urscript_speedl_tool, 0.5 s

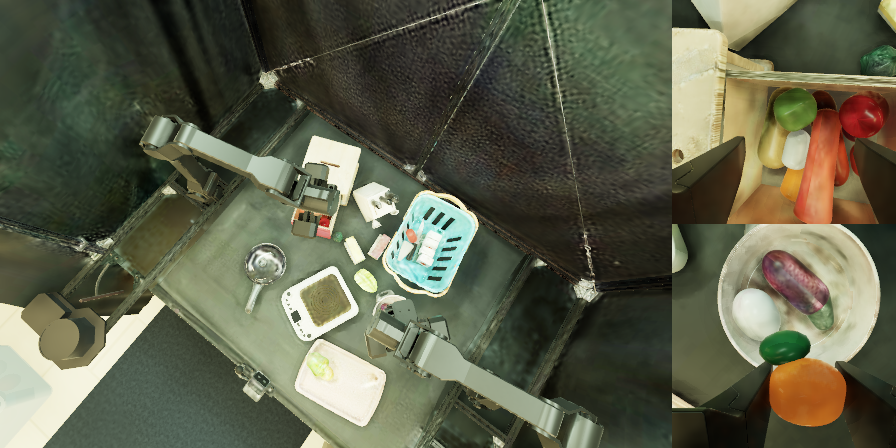R 163 858 -41, 0 99 14, 98 -2 18, 28. L -40 845 285, 32 93 16, -20 24 -95, 54. Camera 971, 0 96 26, 100 0 0

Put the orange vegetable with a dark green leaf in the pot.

speedl(in_tool([-0.003, 0.002, 0.002, 0.00, 0.00, -0.03]), a=5) # right
rq_move(189) # right
speedl(in_tool([-0.001, -0.001, 0.000, 0.00, 0.01, 0.00]), a=5) # left
rq_move(97) # left
